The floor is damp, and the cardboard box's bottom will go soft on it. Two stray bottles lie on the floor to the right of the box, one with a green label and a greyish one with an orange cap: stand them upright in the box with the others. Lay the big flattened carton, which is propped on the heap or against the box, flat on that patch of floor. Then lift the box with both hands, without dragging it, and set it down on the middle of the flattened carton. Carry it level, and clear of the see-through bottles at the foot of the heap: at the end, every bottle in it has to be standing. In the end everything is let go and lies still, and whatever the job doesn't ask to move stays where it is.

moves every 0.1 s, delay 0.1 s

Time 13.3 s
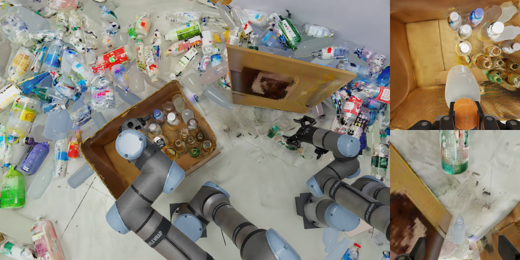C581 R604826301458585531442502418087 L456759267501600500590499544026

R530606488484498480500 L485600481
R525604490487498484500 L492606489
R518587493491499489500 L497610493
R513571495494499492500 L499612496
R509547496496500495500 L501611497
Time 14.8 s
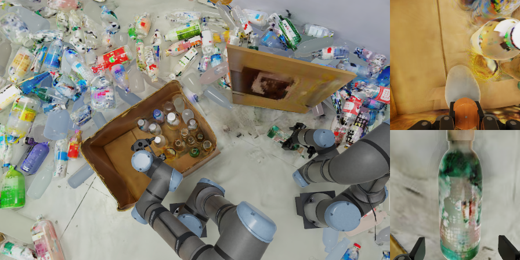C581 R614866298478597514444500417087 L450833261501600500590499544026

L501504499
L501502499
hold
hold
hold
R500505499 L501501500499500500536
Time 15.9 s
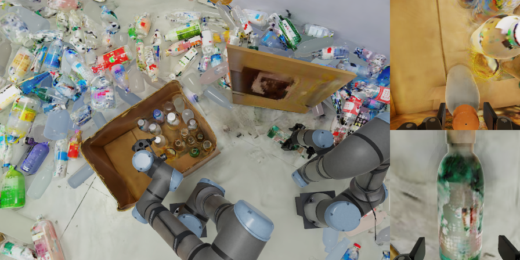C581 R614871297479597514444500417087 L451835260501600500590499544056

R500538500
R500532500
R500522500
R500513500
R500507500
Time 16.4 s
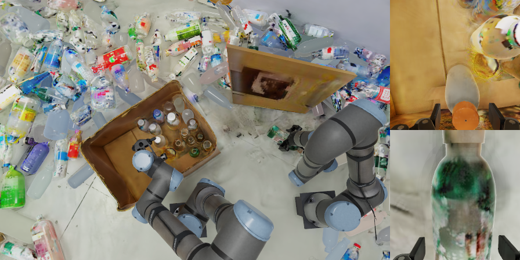C581 R614881297479597514444500417087 L451835261501600499590499544062

R499503500
hold
hold
hold
hold
R499500500500500500460 L500492499
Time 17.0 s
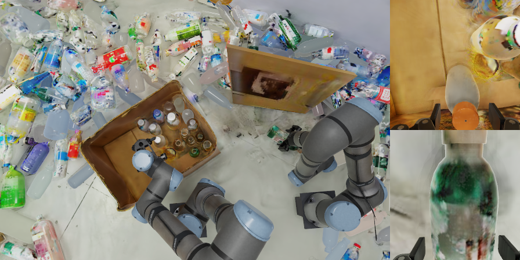C581 R614882297479597514444500417087 L451835261501600499590499544062

R500500500500500500460 L500483499
R500500500500500500460 L500459500
L499438500
R500499500500500500460 L499418500
R500499500500500500460 L500404500
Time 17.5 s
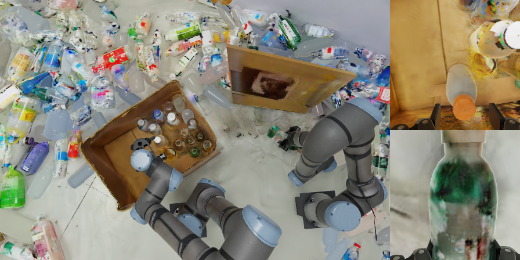C581 R614882297479597514444500417060 L451827261501600499590499544062

R499492500500499500460 L502397500
R498484501501497500460 L505394501
R493465503504493500460 L512397507
R489448504507488500490 L519401513
R482435507512481500490 L531409523
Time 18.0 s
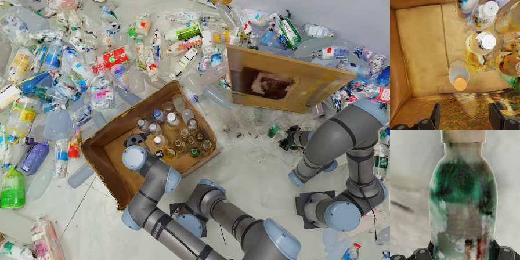C581 R613879298478596515446501416059 L451797262501600499590499544062

R476427509516474500490 L540417532
R469426511521468499490 L552425542
R464426513524463498490 L560433549
R460427514527459496490 L567438555
R457428515530457495490 L571441558500501500500
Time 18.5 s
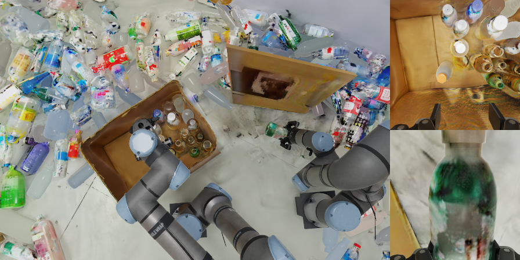C581 R605858301473593525471517406059 L463773272501600500590499544062

R456428516531457493490 L573443560
R455429516533457492490 L574444561
R455429517534458490490 L575445562
R455429517535459489490 L576445562
R454429517536460487490 L576445562
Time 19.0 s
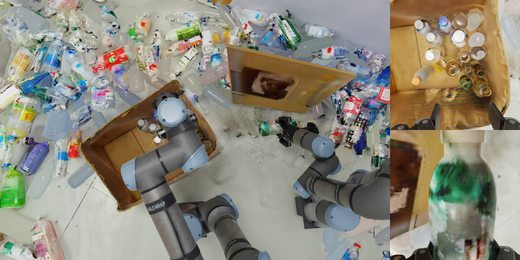C581 R592836306465585540515547413059 L485755290501600499590499543062

R454428517536461486490 L576445562
R453429517537463484490 L576446562
R452430518538464483490 L576447562500501500500
R450432519539466481490 L574454561
R447435520540467480490 L572461560
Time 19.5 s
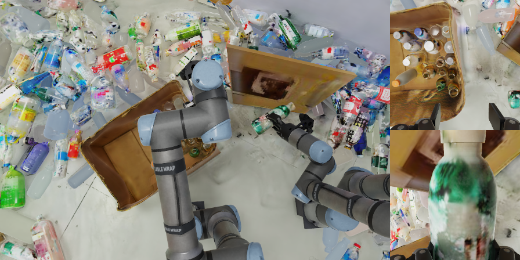C581 R578815311458572554553569450059 L507738309501600500590499543062

R444438521540469479490 L566476554
R441441522541470478490 L560488549
R438444523541472477490 L548498539
R436447523542474476490 L537504530
R435449524542476475490 L524505519
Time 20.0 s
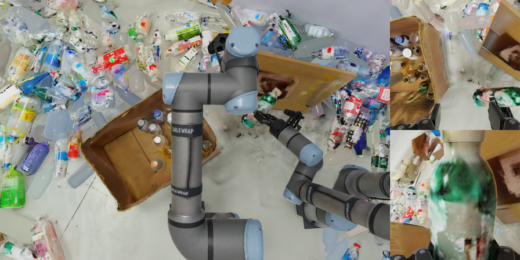C581 R561797318452557567577564501059 L526731324501600500591499542062

R435450524543477474490 L514505511
R436449523542480473490 L507503506
R437449523541482473490 L504502504
R443447521537485475490 L502501502
R449445519534487478490
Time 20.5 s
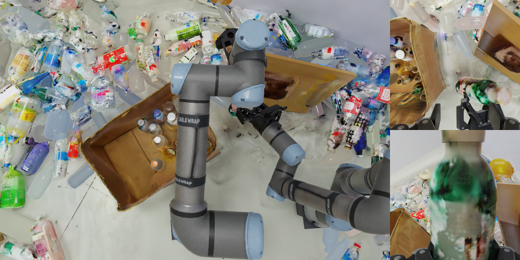C581 R541782325448539576585532542059 L530732328501600499591499542062

R460442515527490482490
R469441511521492486490
R479449507514495491490
R487456505509497494490
R493470503505499497490
